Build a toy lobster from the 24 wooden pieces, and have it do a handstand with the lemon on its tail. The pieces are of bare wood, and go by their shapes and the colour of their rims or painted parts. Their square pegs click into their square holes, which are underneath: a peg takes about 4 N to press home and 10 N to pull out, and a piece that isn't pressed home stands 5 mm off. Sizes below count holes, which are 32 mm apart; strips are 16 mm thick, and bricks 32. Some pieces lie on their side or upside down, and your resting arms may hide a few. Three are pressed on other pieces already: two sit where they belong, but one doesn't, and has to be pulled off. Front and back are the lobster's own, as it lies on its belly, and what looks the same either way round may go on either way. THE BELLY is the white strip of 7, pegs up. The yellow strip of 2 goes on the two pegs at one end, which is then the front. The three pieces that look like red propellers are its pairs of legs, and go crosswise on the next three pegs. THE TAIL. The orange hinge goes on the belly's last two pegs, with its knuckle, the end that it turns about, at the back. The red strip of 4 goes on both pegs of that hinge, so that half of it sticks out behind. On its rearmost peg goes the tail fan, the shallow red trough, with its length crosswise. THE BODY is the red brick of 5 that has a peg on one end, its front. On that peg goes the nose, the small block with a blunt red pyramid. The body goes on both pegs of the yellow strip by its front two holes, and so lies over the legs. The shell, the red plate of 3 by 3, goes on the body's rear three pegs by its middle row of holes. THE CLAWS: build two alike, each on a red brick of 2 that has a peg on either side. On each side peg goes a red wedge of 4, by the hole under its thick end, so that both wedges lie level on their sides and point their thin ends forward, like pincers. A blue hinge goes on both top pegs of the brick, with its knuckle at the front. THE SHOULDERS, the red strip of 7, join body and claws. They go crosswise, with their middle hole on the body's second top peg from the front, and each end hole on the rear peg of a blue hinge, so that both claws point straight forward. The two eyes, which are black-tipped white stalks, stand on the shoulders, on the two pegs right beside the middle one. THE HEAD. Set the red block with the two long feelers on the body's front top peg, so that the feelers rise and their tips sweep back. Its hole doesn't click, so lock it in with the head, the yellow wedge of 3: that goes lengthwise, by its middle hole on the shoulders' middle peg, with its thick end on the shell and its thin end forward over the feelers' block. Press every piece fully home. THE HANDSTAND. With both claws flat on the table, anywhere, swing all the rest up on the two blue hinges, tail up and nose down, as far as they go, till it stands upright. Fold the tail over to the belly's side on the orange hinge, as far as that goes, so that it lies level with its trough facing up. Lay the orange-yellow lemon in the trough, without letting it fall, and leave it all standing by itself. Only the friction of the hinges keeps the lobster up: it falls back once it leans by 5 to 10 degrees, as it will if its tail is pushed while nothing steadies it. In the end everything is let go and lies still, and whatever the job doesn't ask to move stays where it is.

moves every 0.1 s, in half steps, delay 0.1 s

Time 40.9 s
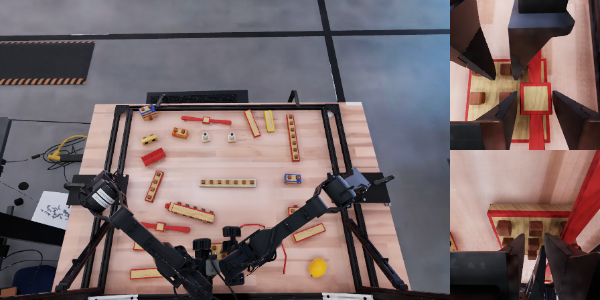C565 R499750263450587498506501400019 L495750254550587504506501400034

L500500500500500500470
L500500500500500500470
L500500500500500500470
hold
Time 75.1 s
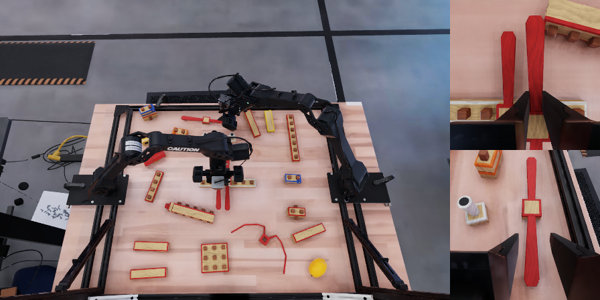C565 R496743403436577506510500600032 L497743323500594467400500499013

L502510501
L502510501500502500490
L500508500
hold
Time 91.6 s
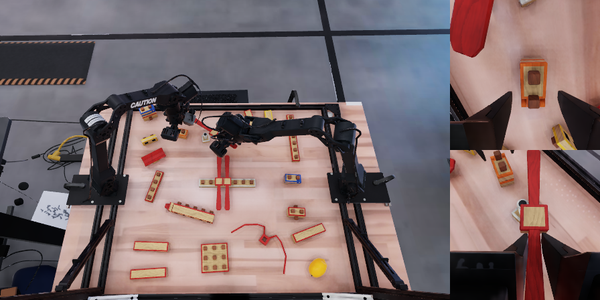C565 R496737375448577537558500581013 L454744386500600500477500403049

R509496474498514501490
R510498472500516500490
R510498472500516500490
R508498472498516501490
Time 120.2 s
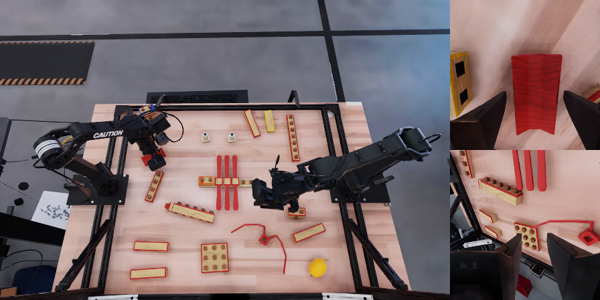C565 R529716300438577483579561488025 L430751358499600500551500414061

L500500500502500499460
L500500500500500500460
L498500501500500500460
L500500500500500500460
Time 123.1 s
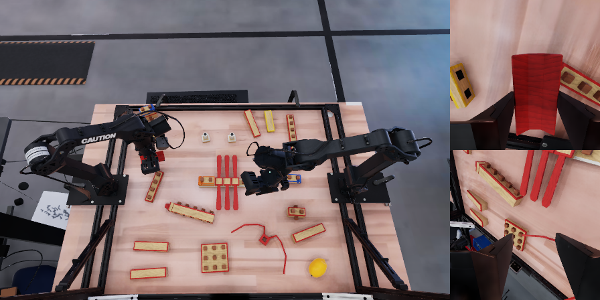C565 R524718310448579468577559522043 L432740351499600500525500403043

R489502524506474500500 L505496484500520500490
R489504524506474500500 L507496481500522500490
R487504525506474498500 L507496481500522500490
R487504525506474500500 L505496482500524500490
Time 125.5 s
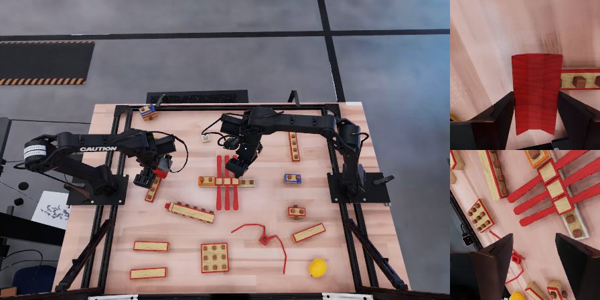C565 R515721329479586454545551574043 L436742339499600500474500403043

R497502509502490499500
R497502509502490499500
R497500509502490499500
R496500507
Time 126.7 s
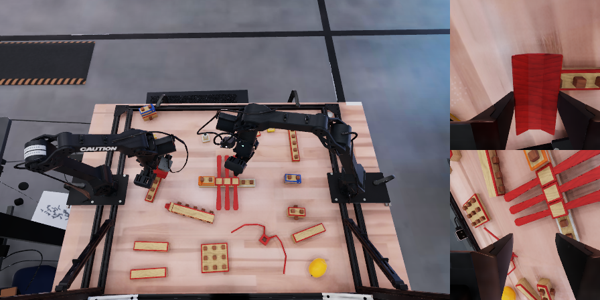C565 R514722332483587453538550578044 L436742339499600500474500403043

L498512499503500503490
L496510499
L498508499
L498506499
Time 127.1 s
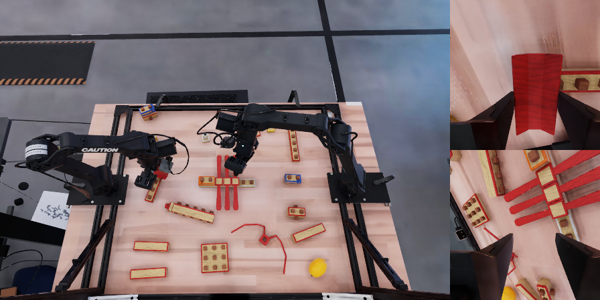C565 R514722332483587453538550578044 L436744339498600502474502403043

L498506501
L500508500
L500508500
L498508499
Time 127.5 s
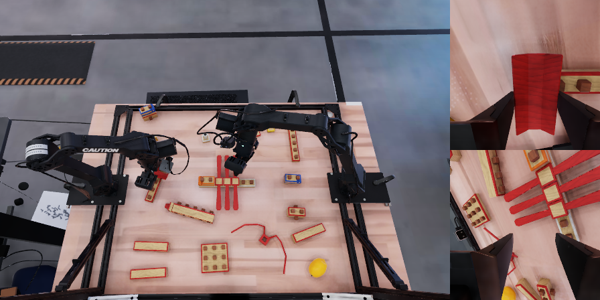C565 R514722332483587453538550578044 L436745339498600502474502403043

L498510499
L498512499
L498510501
L498510499499500502490
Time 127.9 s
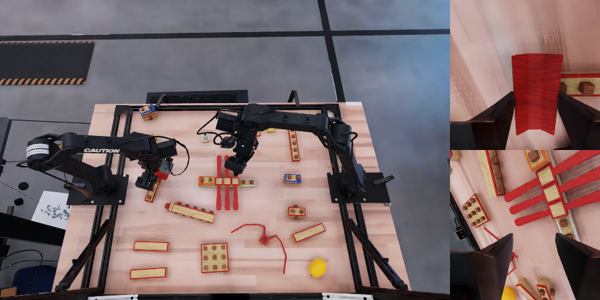C565 R514722332483587453538550578044 L436747339498600502474502403043

L498510499499500504490
L496512499
L500500500500500500490
L500500500
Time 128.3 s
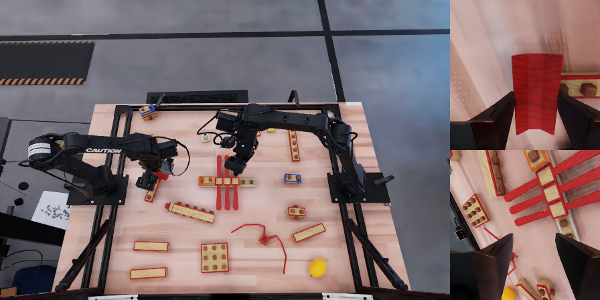C565 R514722332483587453538550578044 L436747339497600502474501403043

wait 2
L498504499501502504490
L496508499502504506490
L493512498502502506490
L500500500500500500490
L500500500
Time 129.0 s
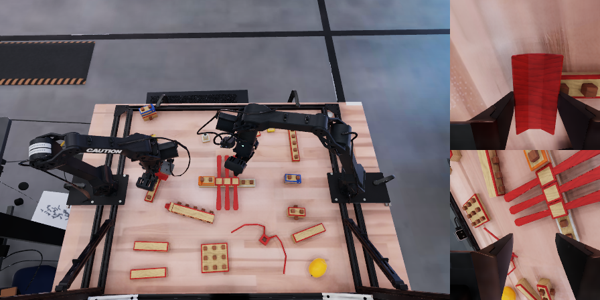C565 R514722332483587453538550578044 L436748339496600503474502404043

L500500500
L498500499
L498498499
hold
L498502499501502504490
L498506499502504506490
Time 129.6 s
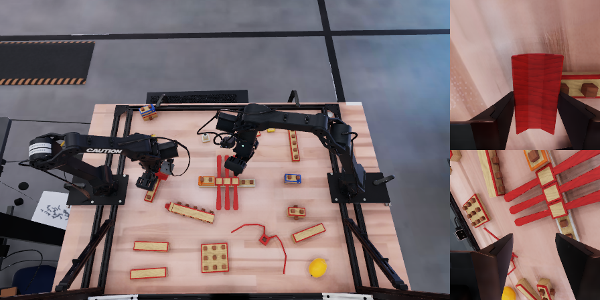C565 R514722332483587453538550578044 L436748339496600503473502404043

L498508499502502506490
L495510497
L500500500500500500490
L500500500
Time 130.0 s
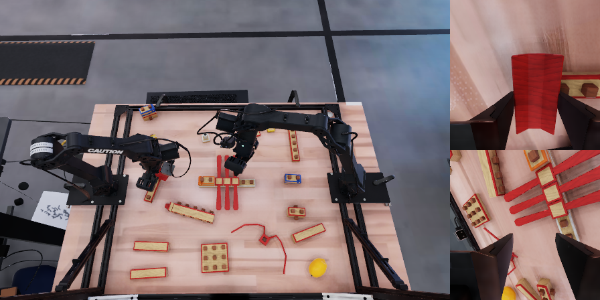C565 R514722332483587453538550578044 L436748339495600504472503404043

hold
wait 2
L498500499500500500519
L496496499500500500519
L498498499500500500517
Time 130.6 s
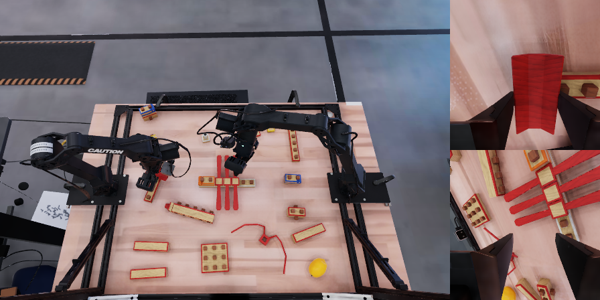C565 R514722332483587453538550578044 L436748339495600504472503404051

hold
hold
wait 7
R501502504499498502500 L501488502
R502502508 L499476502
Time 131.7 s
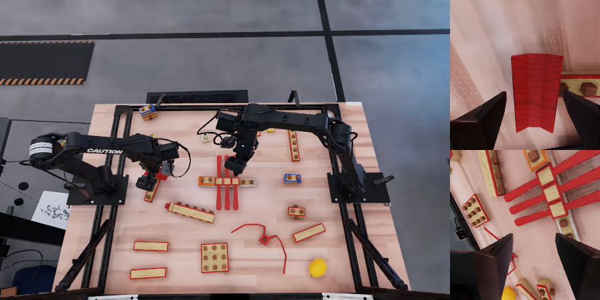C565 R514722332483587453538550578044 L436747339495600504472503404061

R502504512497496503500 L501470504500504500500
R502502512495496506500 L499470502
R502502508495496504500 L501478502
R502502508497496503500 L495486512500508500500
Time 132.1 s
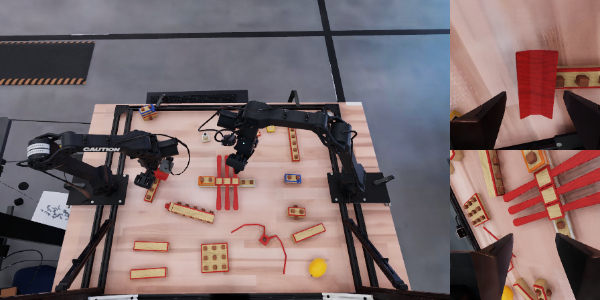C565 R515723334482585450535553577044 L436742339494600504470502405061

R501500510497496505500 L492488521498514501500
R501502510495496506500 L489488526498518501500
R502502512493496504500 L491488526498516501500
R501502510495496504500 L492490521498514501500
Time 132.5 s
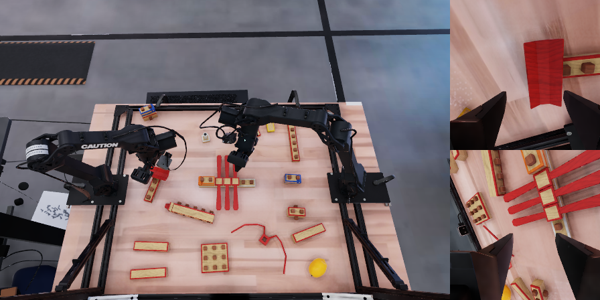C565 R515723336480583448532556576044 L435739344495600503462501407061

R501500510497496505500 L492492521499514498500
R501502510495494506500 L491498524498518499500
R502502512495494506500 L489500526498518501500
R501500510495496506500 L492500521498514501500
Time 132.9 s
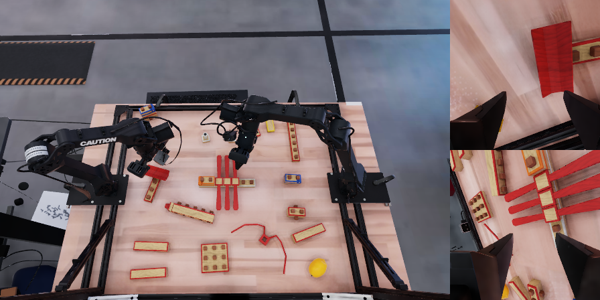C565 R515723338479580444528560575044 L433738348495600503453500412061

R501500510497498505500 L492500521500514500518
R501502510495496504500 L491500524500516500518
R501502510495496504500 L490500528500518500511
R502500512495496506500 L490500528498518499500
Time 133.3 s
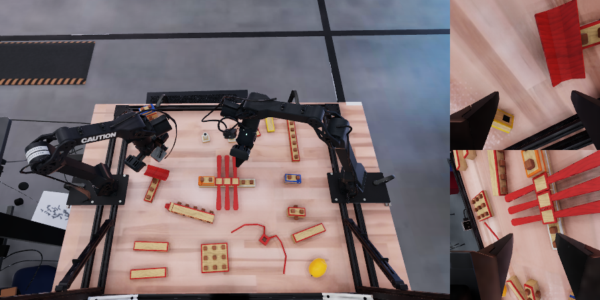C565 R515724340478578441524563574044 L431738353496600502444500417078

R502500508 L492500521498514499500
L492502521498514501500
L491500524500516500500
L490500528500518500500
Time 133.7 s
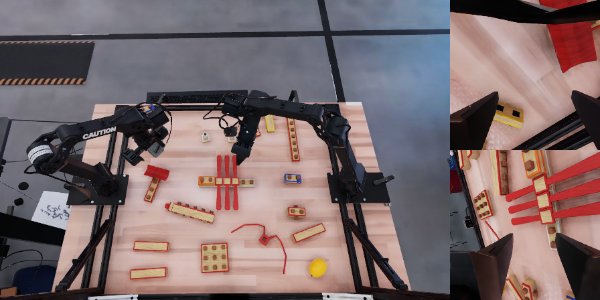C565 R515724342477576440522564573044 L429738358497600501436499423078

L490500528500518500500
L491500524500516500500
L491500524499516498500
L489500526499518498500
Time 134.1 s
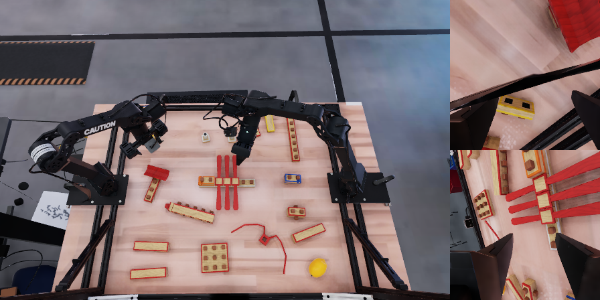C565 R516724342477576440522564573044 L427738363497600501427499432078

L490500528499518498500
L491500526500516500500
L492498523500514500500
L496500514498510501500
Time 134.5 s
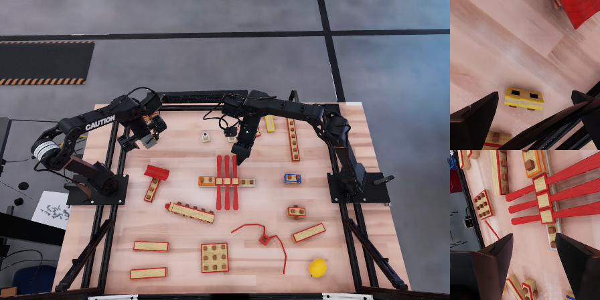C565 R516724341477576440522564573044 L425738368499600501420499440078

L496500514500510500500
L493502512500510500500
L493502517500510500500
L495504516500510500500
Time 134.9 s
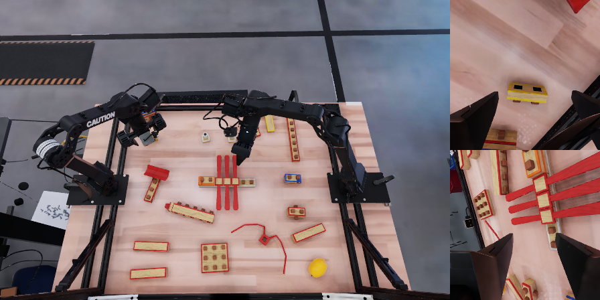C565 R516724341477576440522564573044 L424738371499600501416499446078

L494502514499510498500
L495502512499508498500
L497502511500506500500
L497502509500506500500
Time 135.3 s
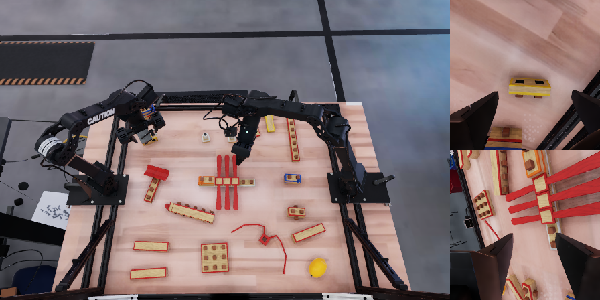C565 R516724341477576440522564573044 L423738374500600500413500452078

L497502509500506500500
L496504507
L497508505500504500500
L497508505
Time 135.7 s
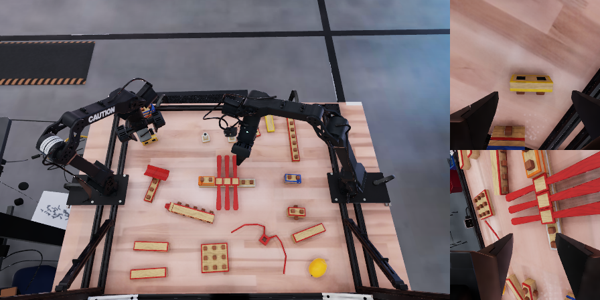C565 R516724341477576440522564573044 L423739376500600501411500454078

L497508505500504500500
L497508505500504500500
L499508502
L498508501
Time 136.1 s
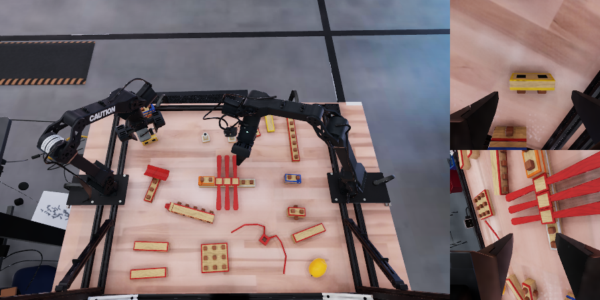C565 R516724341477576440522564573044 L422740377500600501410500456078

L498508501498502501500
L498510501
L499508502
L500504500
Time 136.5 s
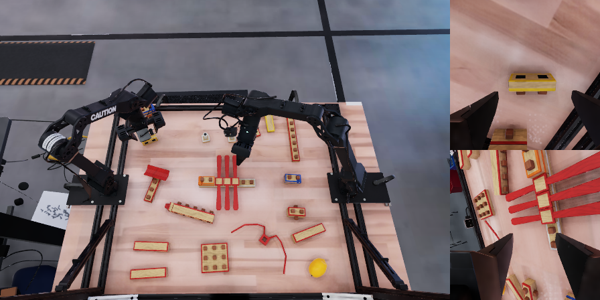C565 R516724341477576440522564573044 L422742378500600500410500457078

hold
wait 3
L500512500500502500500
L501522502
L501526502
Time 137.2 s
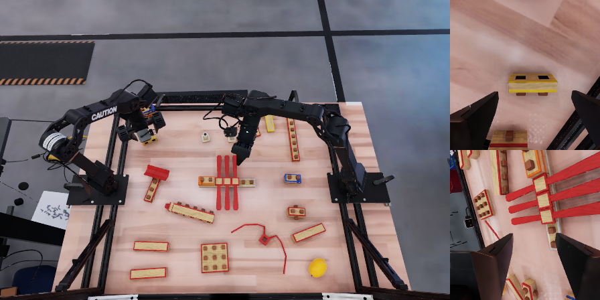C565 R516724341477576440522564573044 L422743378500600500409500458078

L499526502500502500500
L498526501
L500524500
L502516499
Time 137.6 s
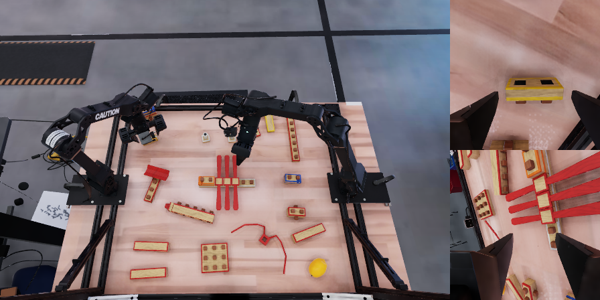C565 R516724341477576440522564573044 L422748378500600500409500459078

L500514500
L500512500
L500512500
L500510500
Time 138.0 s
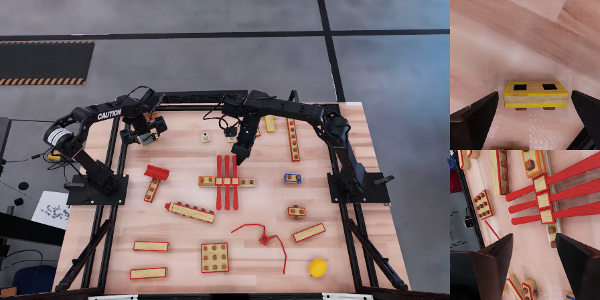C565 R516724341477576440522564573044 L422751378500600500409500459078

L499510498
L500510500
L500512500
L500508500
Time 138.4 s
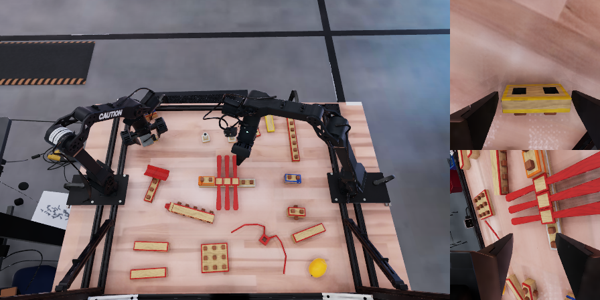C565 R516724341477576440522564573044 L422753378500600500409500459078

hold
hold
L500500500500500500460
L500500500500500500460
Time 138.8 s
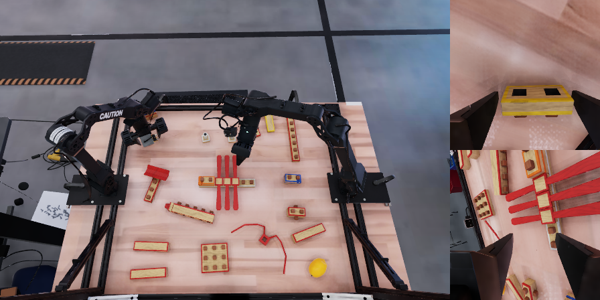C565 R516724341477576440522564573044 L422754378500600500409500459073

L500500500500500500460
L500500500500500500460
L499500498500500500460
L500500500500500500460
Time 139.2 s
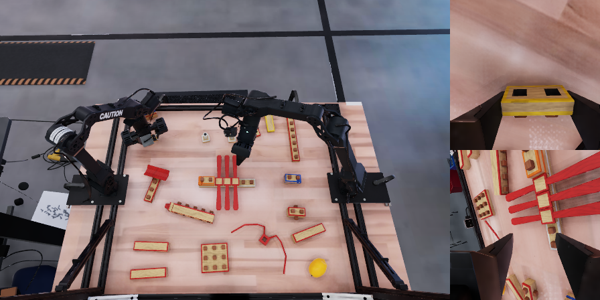C565 R516724341477576440522564573044 L422754378500600500409500459063

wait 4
L503474497
L507446496502502499490
L526444488506506500490
L541460477511510503490
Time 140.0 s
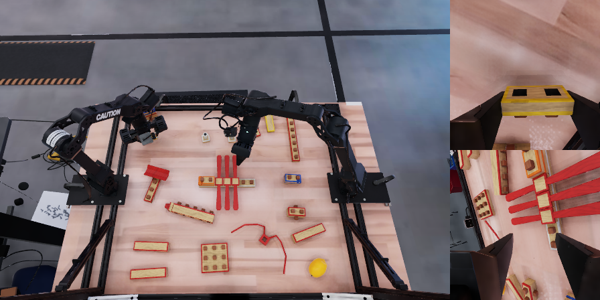C565 R516724341477576440522564573044 L423747377500600501408501460063

L553478474515512502490
L553490474515512502490
L552496472515512502490
L552496472515512502490
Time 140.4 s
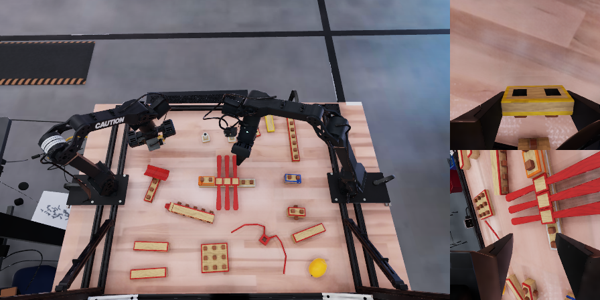C565 R516724341477576440522564573044 L434743372499599511405503468063

L552496472515512502490
L554496473517512501490
L555496475516512499490
L555496475515512500490
